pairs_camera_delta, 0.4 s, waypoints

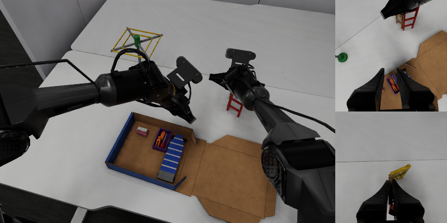R 224 -98 791, 22 -10 97, 96 23 -19, 7. L 31 -25 666, 29 15 95, 63 72 -30, 27. Camera 689, 0 -59 -81

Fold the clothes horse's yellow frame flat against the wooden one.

R: position x=-13 y=-6 z=-8 rotation rx=+1.7 ry=-12.3 rz=-16.4 grip=-7 | L: position x=+21 y=-12 z=+9 rotation rx=+7.0 ry=+16.0 rz=+7.4
